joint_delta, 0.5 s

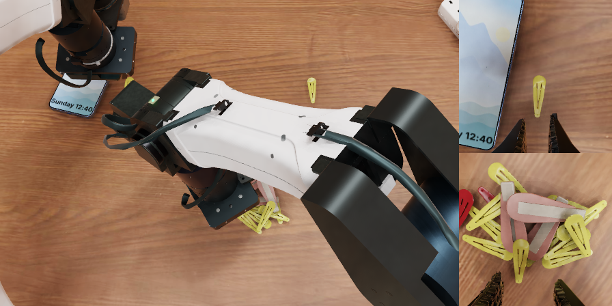R joints 53 120 86 -63 9 113, 246 29 38, 10 -15 -98, -84 -54 0, 36. L joints -4 115 82 -43 -2 -6, 430 210 59, 25 0 -97, 0 -100 0, 15. Camera -6 -24 699, 44 8 -90, 7 -100 -6

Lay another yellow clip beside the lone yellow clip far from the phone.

R500505521498495513499 L500500499500500500499
